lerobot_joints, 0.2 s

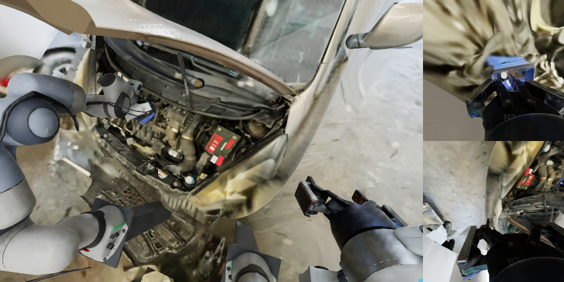R joints -3 -64 -9 -160 -3 125 -5, 345 -362 1204, 48 2 -88, 3 100 3, 88. L joints 12 55 -1 -111 3 166 -32, 560 412 642, 0 -1 -100, -65 76 0, 27. Camera 305 -181 1631, 17 18 -97, 26 -96 -13
{"right_j1.pos": -2.8, "right_j2.pos": -63.7, "right_j3.pos": -8.5, "right_j4.pos": -159.7, "right_j5.pos": -3.5, "right_j6.pos": 125.4, "right_j7.pos": -4.8, "right_grip.pos": 99, "left_j1.pos": 12.4, "left_j2.pos": 54.6, "left_j3.pos": -1.1, "left_j4.pos": -110.6, "left_j5.pos": 3.3, "left_j6.pos": 165.5, "left_j7.pos": -31.6, "left_grip.pos": 31}

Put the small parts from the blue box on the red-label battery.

{"right_j1.pos": -2.8, "right_j2.pos": -63.7, "right_j3.pos": -8.5, "right_j4.pos": -159.7, "right_j5.pos": -3.5, "right_j6.pos": 125.4, "right_j7.pos": -4.8, "right_grip.pos": 99, "left_j1.pos": 12.3, "left_j2.pos": 55.7, "left_j3.pos": -0.9, "left_j4.pos": -109.7, "left_j5.pos": 3.3, "left_j6.pos": 165.9, "left_j7.pos": -31.7, "left_grip.pos": 31}
